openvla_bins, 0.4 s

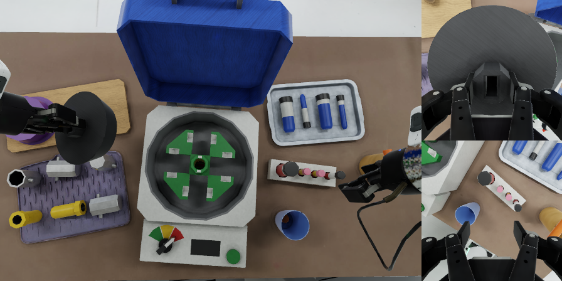R 301 82 562, -13 25 96, 83 -51 25, 67. L -305 -31 601, 44 13 89, 89 -19 -41, 45. Camera 851, 2 -16 -99

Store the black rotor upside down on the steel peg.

132 130 138 132 139 125 194 105 101 155 125 87 131 15
